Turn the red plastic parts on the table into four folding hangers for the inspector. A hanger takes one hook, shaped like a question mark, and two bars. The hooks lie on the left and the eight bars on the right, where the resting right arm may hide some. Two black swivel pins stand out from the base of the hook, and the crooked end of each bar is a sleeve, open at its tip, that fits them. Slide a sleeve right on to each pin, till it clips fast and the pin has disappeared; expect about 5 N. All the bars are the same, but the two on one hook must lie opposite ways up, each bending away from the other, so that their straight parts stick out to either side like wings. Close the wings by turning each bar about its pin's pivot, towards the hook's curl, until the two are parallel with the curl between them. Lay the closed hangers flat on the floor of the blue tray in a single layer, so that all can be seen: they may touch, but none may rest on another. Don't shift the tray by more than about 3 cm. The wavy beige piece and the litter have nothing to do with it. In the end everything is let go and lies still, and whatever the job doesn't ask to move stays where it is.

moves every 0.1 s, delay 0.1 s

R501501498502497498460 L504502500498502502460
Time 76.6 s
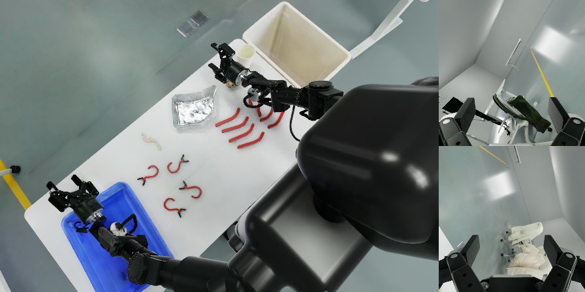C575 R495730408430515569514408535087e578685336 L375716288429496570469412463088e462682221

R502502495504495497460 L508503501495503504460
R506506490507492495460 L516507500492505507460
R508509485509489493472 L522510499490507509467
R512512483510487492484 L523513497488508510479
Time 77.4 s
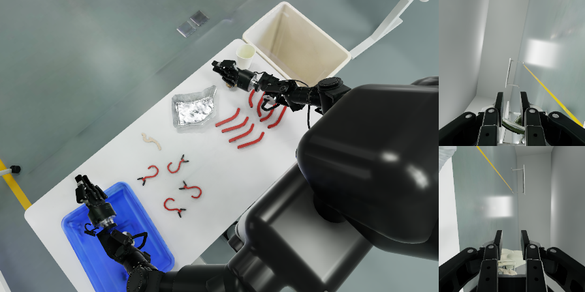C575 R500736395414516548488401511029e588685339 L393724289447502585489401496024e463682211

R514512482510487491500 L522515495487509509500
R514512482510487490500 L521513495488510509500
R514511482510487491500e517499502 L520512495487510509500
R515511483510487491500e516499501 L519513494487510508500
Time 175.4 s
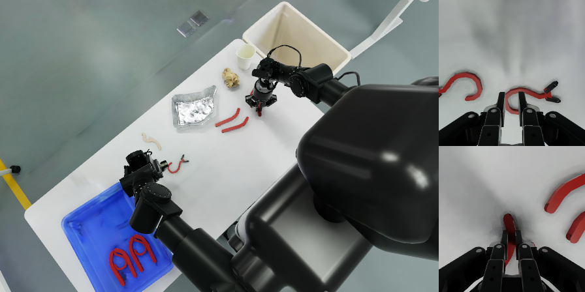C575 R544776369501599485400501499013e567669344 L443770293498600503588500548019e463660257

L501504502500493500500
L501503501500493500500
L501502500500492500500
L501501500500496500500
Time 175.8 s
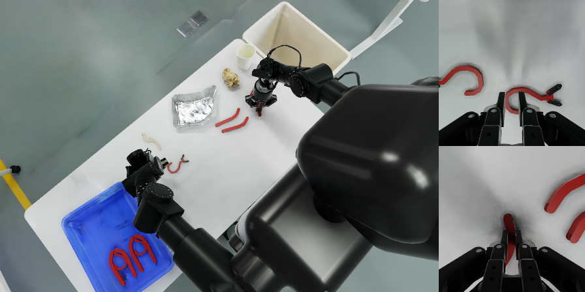C575 R544776369501599485400501499013e567669344 L444771294498600504582500558019e464662257

hold
hold
hold
R500492499 L506502502
R500483499 L513504505
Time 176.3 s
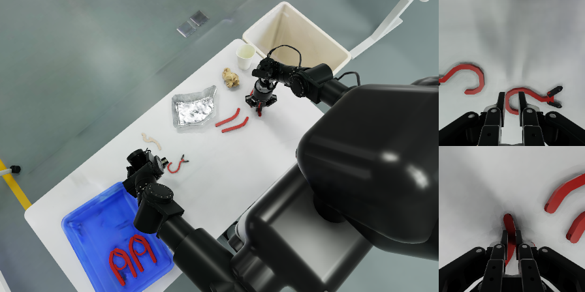C575 R544776368500599484400500499013e567666345 L445771295497600504581500559019e464663257

R499475502501501500490 L518505508
R496472504502503501490 L518506508
R493475501502506503490 L516506507
R490478499502509504490 L515506506
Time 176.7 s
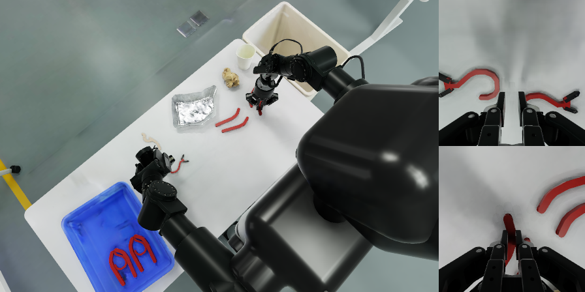C575 R543766368498599486400499504013e565654350 L451773298498600504581500559019e466664259

R489482497501509504490 L511507504
R488485497501508504490 L508508503
R493491499501505502490 L505506502
R494493499501504502490 L503506500
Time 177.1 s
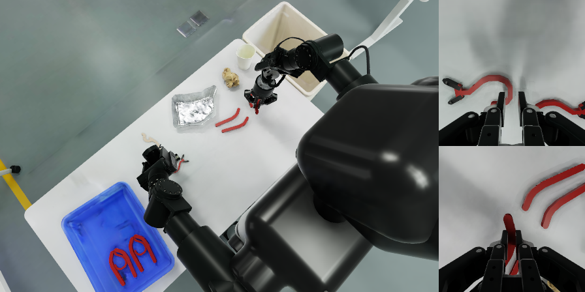C575 R540761366493599487401495514013e565646351 L454776299498600504581500559019e469667260

R493493499501505502490 L501507499e504511497
R494494499500504502490 L501506499
R495495499500503501490 L501506497
R495495499501503501490 L501504499
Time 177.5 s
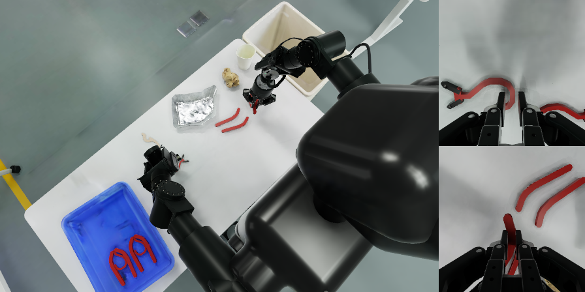C575 R538759366490599488402493520013e565643352 L455778299498600504580500559019e471670260

R494495499501503502490 L501504499
R496497500 L500503499
R497497500500502501490 L500502499500500500482
R496496499501503501490 L501501499500500500482
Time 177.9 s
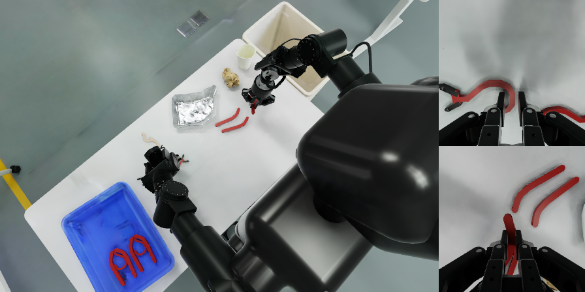C575 R537758365488599489403491523013e566642352 L455779299498600504580499559009e472672260

R496496500501503501490 L500501499500500500492
R497497500 L500501499500500500494
R499499501 L500500499500500500494
L500500499500500500494
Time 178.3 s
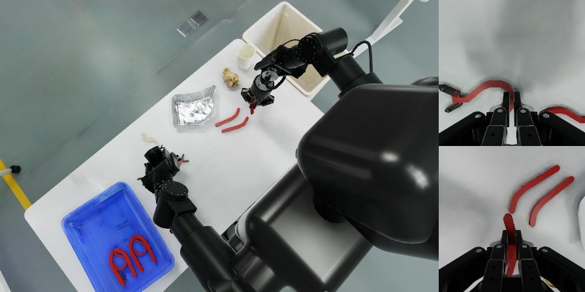C575 R536757365487599490404490526013e566641352 L455779299498600504581499559008e472672260

hold
hold
hold
R499499500501503502490 L500495499
R499499500501506503490 L500489499
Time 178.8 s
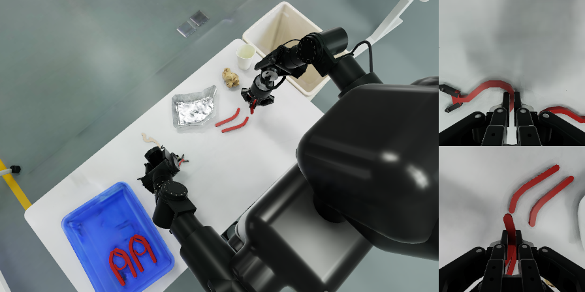C575 R536757365486599491405489527013e566641352 L456779299498600504581499559008e470669259

R498499500501511504490 L499479503501498500494
R497498500503515506490 L499472506503496501494
R493495498503515507490 L503468510506494503494
R490492497502515507490 L505466513507493503494
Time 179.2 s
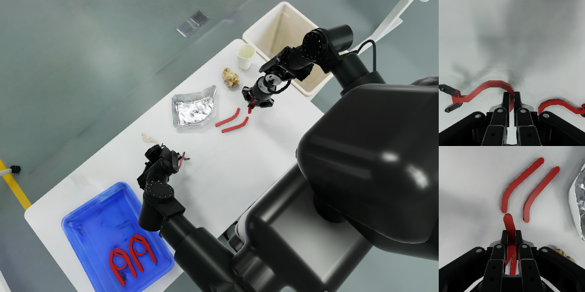C575 R534756365477597499413480545013e568639353 L458770301496600508577498564008e464661258

R492494498502510504490 L503477509505496501494
R488491496502510504490 L504478511505495502494
R479486495502514506490 L510474514507493503494
R484489495501509504490 L509479512506496502494
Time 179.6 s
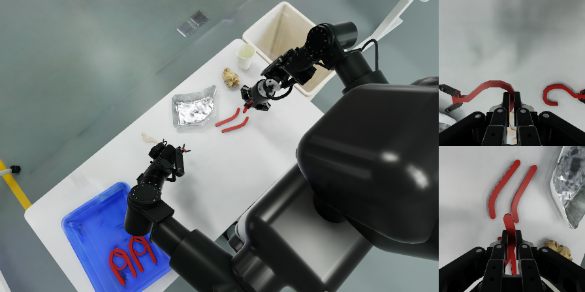C575 R528751363470595507425472560013e570636354 L462760307492598517572493570008e459653256

R480485494502510505490 L508479512505495502494
R470477492503515507490 L512473518507492502494e502477508
R462471488503516508490 L517470522509492502494e505474512
R461469487503516507490 L517468524509493504494
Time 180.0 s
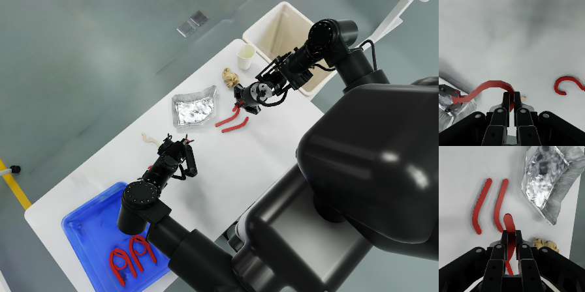C575 R518743361464592518442463573013e568633353 L467751314487596526564488576008e459646257

R462468485503515507490 L519469523508493503494
R463467485503515507490e487495492 L519471522509493502494
R469473486503513506490 L517474520509492503494e514480516
R474479487503510506490 L517477518509492503494e518479519
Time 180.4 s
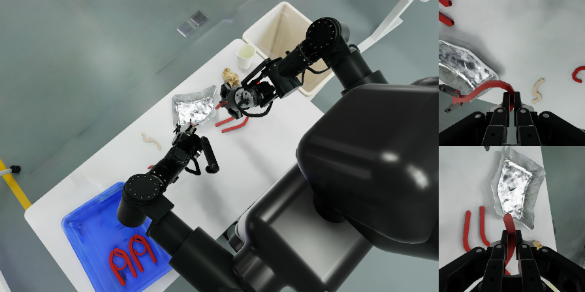C575 R504730356461587531465455582013e564631350 L474740322480591535553480583008e462640261

R485488490501506503490 L513481517508495503494
R492494493500502501490e486489488 L508490509505497502494
R495497497501501501490e485487487 L504494504503497501494
R493495498502500501490 L504495503502498501494e509491508
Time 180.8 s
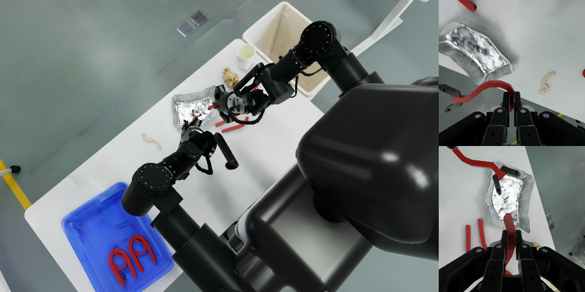C575 R500727353461585534472454584013e559629347 L477735327474587541549475584008e466636265

R494497497 L502497503502498501494e510490508
R494499498501501501490 L502496505504498501494
R494499497e491495491 L501497502503498501494
R497500497e492494492
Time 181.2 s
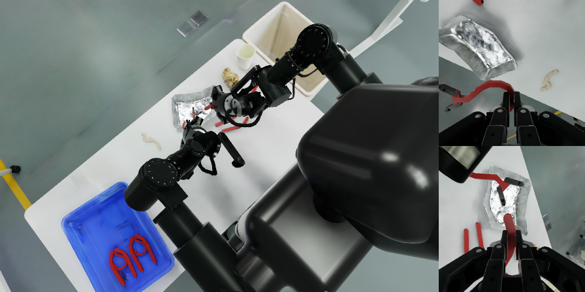C575 R498726352460585536474452584013e557628345 L478734329472585544546472584008e468634267

R498499499 Le504497503
Le504497503
L501499502
hold
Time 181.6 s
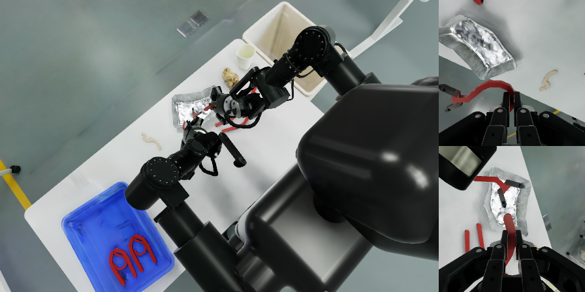C575 R498726351460584536474452584013e555627343 L478734329471585544546472584008e469633268

hold
hold
R499500500
R498500499
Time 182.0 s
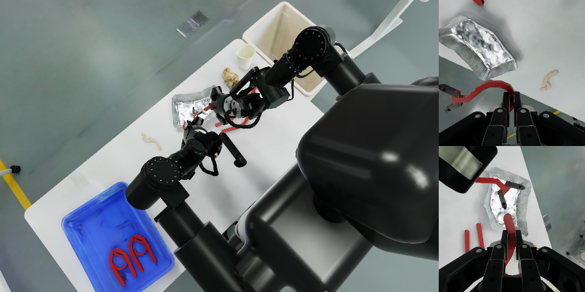C575 R498726351460584536473452583013e555627343 L478734329471585544546472585008e469633268

R497500499
R497500498500501500490
R496500497e493497493
R494500496e493497492
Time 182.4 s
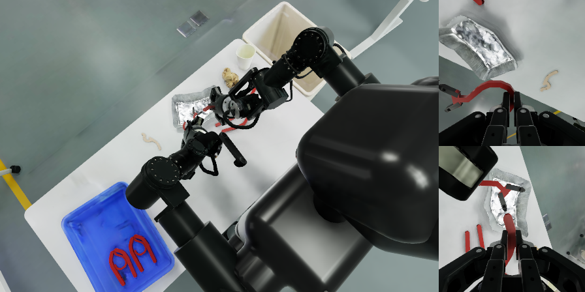C575 R497726351461584536474452584013e554627342 L478734329471585544546472585008e469633268

R494499497
R495500497
R495500496
R496500496
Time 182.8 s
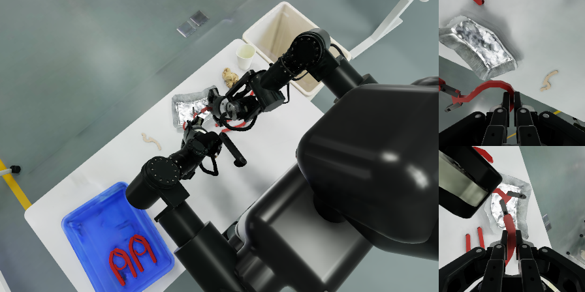C575 R494726350460584537474452584013e552626340 L478734329471585544546472585008e469633268

R496500496
R495500496
R495500496
R495500496
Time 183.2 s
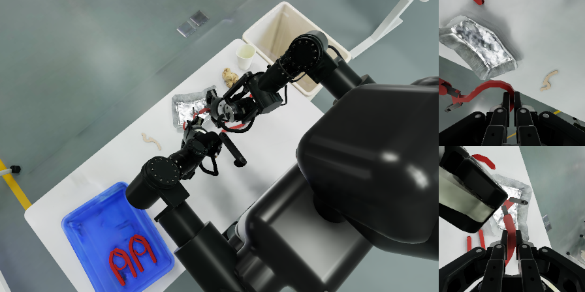C575 R493726349460584537474452584013e551627339 L478734329471585544546472585008e469633268

R495500496
R494500495
R494500495499499501490
R494500495
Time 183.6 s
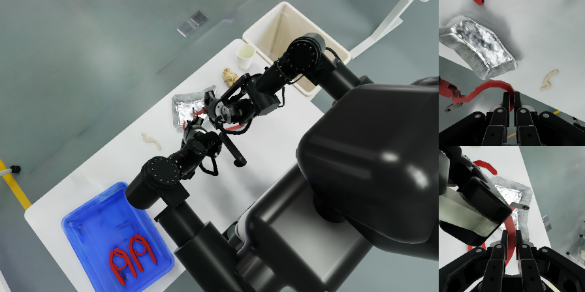C575 R492726348461584537474452584013e550627338 L478734329471585544545472585008e469633268

R493500495
R493500494
R494500495499499501490
R495499496
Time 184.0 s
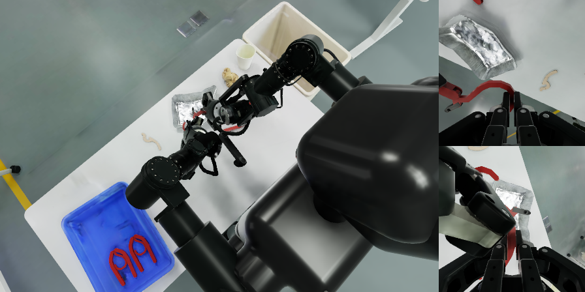C575 R490726347460584536474452584013e549628337 L478734328471585543545472585008e469633268

R496499496
R496499496
R496499497
R496499497
R496499496
R496499496
R496499497
R498499498500499501514
R500499500500500500514
R504492497500500500510
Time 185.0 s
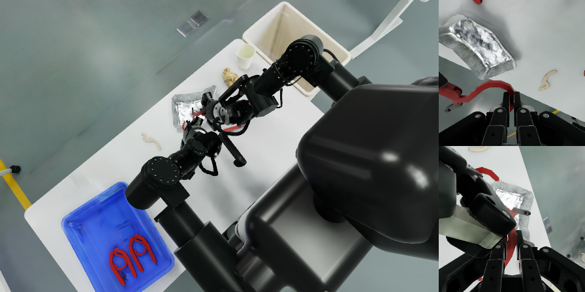C575 R490726346460584536474452584023e549627337 L478734329471585544545472585008e469633268

R508484495
R511477497500499499500
R512474500500498499500 Le505494503
R513473502500498499500 L500499498500500499494e503493501
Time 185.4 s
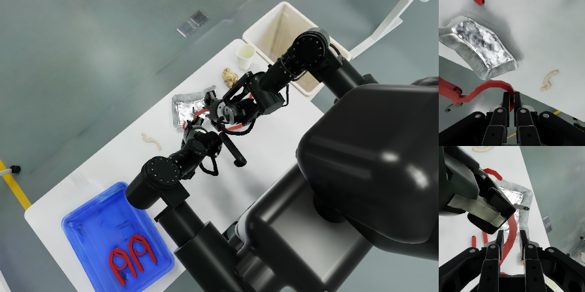C575 R494719345460585535472453583025e553620338 L478734328471585543545472585008e469633268

R515474503500497499500e514468497 L502496500501500497494
R517474504500496499500e516467495 L502496497501499494494
R517474505500496498500 L502495494501499493494
R518476506500496498500 L503493491501499492494
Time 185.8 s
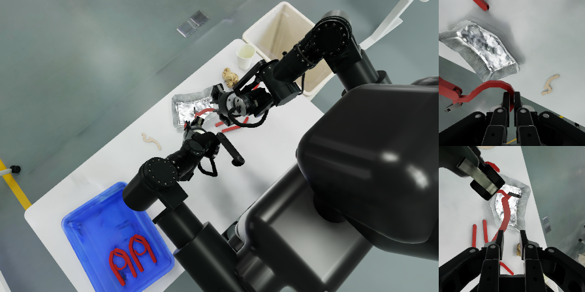C575 R501709345461587532466455582025e559609338 L480732327478587545544468584008e467630265

R520478508501495498500 L504491489501498490494
R522482509500494497500e522476496 L504489489501498489494
R523484510500494497500e522476493 L503488489501498489494e488487482
R523486512501493497500 L503488488501498489494e489487482
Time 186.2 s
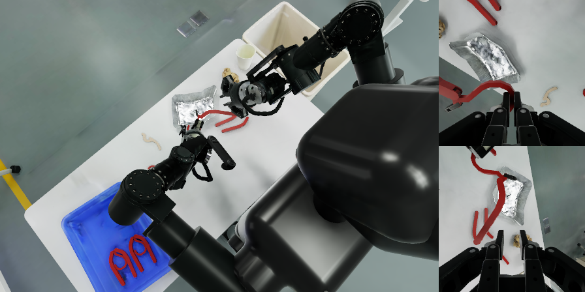C575 R510702348463588528456456579025e568601338 L484728323491589546538461584008e461627259

R524490512501493496500 L503488489501498489494
R525496513500493496500 L503488489501497489494
R525500513500492496500 L503488488501497489494
R525505514500493495500 L503489487500497489494
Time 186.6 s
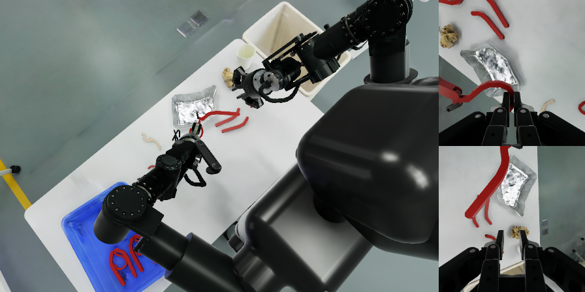C575 R519700353465590525446458573025e576596338 L486723319503589546531455584008e457624252

R523508514500493495500 L503490488500497488494
R522511514501493496500 L503490488501497488494
R521514514501493496500 L503489487501497488494
R520518512500493495500 L503489487500497488494
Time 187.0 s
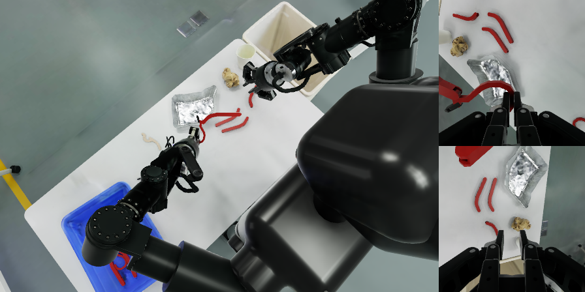C575 R529705359469592522433462564025e581597341 L489717313519586547521450584008e453623242

R519519513500494495500 L502490488500497488494
R518521513500494496500 L503490488500497488494
R517522513501494496500 L503490488500496488494
R516522512501495496500 L503490488500496488494
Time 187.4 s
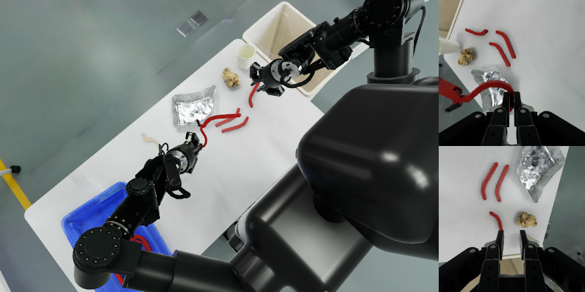C575 R536713365472594520425466557025e581601344 L492712309532582548511447584008e450623233

R515523511501495496500 L503491488500496488494
R515524512501494495500 L502491489500496488494
R515525511501494495500 L502491489500497488494
R514525511501495496500 L502491490500496488494
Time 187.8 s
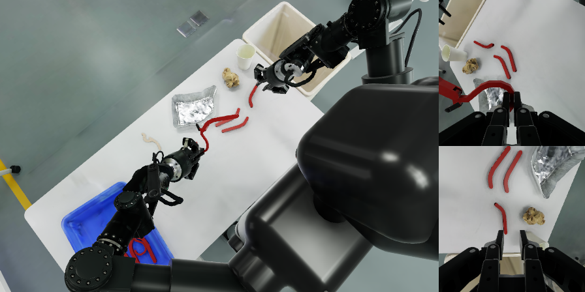C575 R541721369476595520419469550025e578606347 L493708304543576548501446584008e449623226

R513525510500495496500 L501491490500496488494
R512526511501495495500 L501492490500496488494
R512527511501495495500 L500492491500495488494
R512527509501494496500 L501492491500496488494
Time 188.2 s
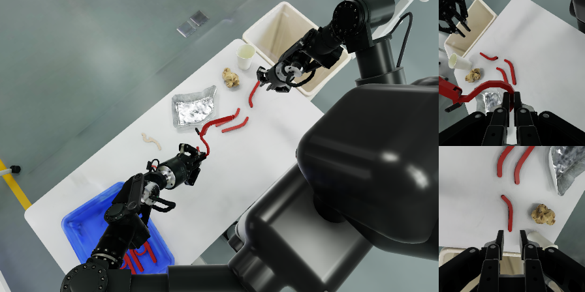C575 R546732374481596519413474543025e575615351 L495703300555567550488447584008e448624219

R512527510501494496500 L500493491499496488494
R511527509501495495500 L500494492499495488494
R510527510501495495500 L500494493500495488494
R510527509501494496500e498526506 L500495493500496488494
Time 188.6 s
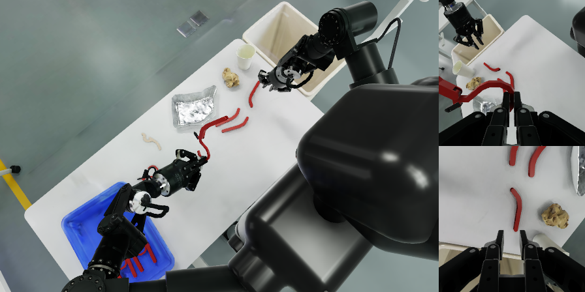C575 R550743378485597519409478535025e572625353 L496699296563557552477450583008e448626215

R511528509501494495500e499527505 L499495493499496488494
R510528508501495495500 L499495494499495488494
R508527508501494495500 L499496496500495489494
R507524506501494495500 L499497496499495489494
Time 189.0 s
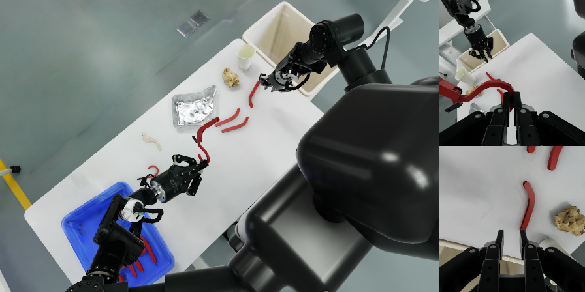C575 R553753382489597520405484527025e570634354 L496696293570546555466454582008e448628213

R507522506502494495500 L499497496499495488494
R504514503501496497500 L499498498500497493494
R504512502500497497500 L499499498499497493494
R504512504501496497500 L499497499500496490494
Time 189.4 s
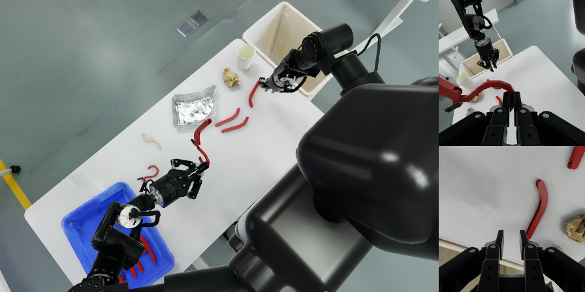C575 R555759384493597521403488521025e568641353 L496695292573539556459459581008e447630212

R504510502501497497500 L498499500500496493494
R503509501501497497500 L499500500499496493494
R502508502501496497500 L499498500500496492494
R503508502500497497500 L498500500499497493494
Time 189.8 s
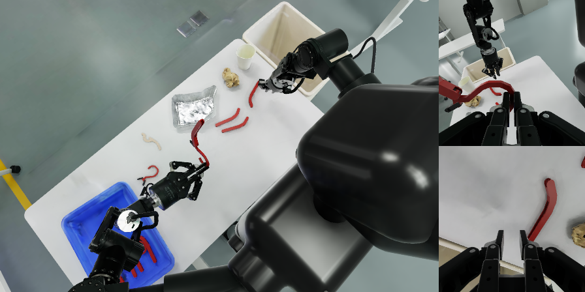C575 R556763386496597523402492516025e567645352 L495694291575530559452463579008e447632211

R502505501 L498500501499498496494
R501504501501498498500 L499500501500497496494
R502505501501496498500 L499499501500497495494
R502506502501496497500 L498500502499497494494
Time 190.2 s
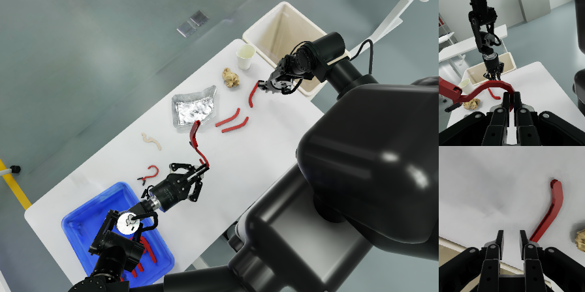C575 R556765386497597523401494513025e566648352 L495693290575527560449466579008e447634211

R502504501501498498500 L498500502500497496494
R500504500501496497500 L498501502500497496494e500507496
R501504501502495495500 L498500502500497495494e500508496
R500503501501497497500 L497502501499497497494
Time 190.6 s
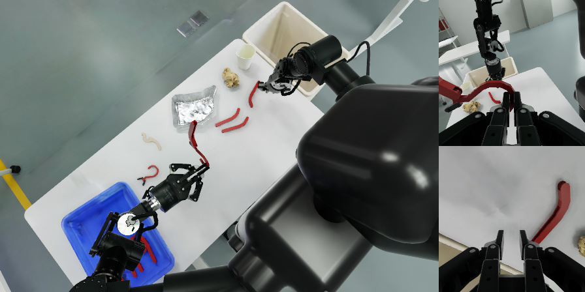C575 R557767386501597524400498508025e565650351 L495693291576522561446468578008e447636211

L498500501
L498499502
L498499502
L498499502
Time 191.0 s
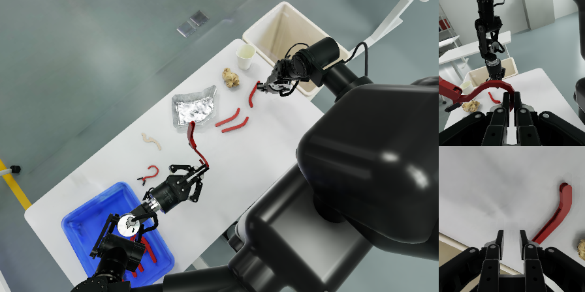C575 R556767387502597525400500507025e564650350 L495693290575522562445470578008e447637211

L498500502
hold
hold
hold
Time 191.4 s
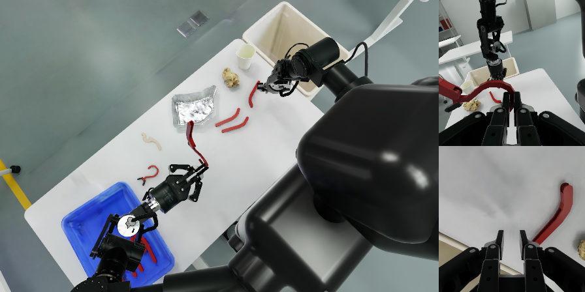C575 R556767387502597525400500506025e564651350 L494693291575521563444470577008e447636211

hold
R493500498500499500500
R486501495
R476502492500498501500
R470502491
R470503491
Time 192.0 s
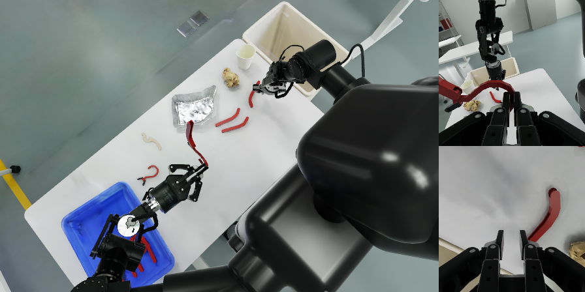C575 R551768385502597525400500505025e562652348 L494693291575521563444470577008e447637211

R472504490499498500500
R475505491e498510496
R478506492e501510497
R489504496
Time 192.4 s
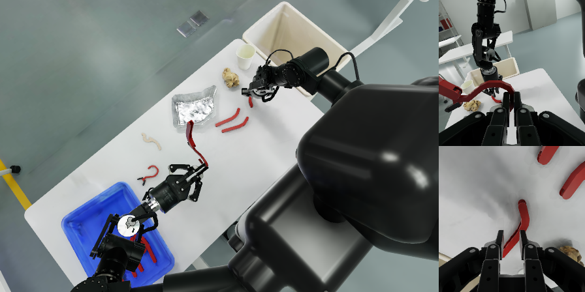C575 R539769382501597525400501503025e559655345 L494693291575521563444470577008e447637211

R492505497
R490506497500499501500
R491506495
R496507496
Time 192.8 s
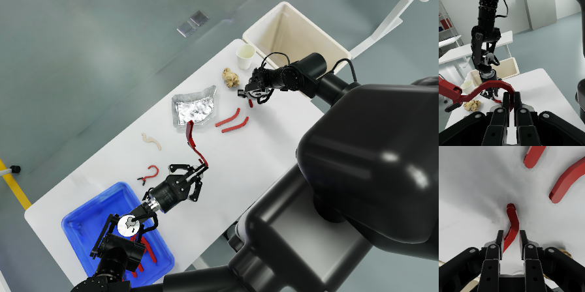C575 R537771381501597525400500502025e559658344 L494693291575521563444470577008e447637211

R498507498
R498507498
R498505498e506507502
R499505497e507507502
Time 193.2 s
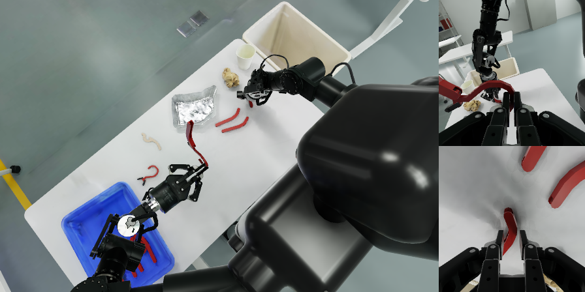C575 R536774381500597525400500501025e559661343 L494693291575521563444470577008e447637211

R501506500
R500505500
R499503499500500500474
R499502498500500500474
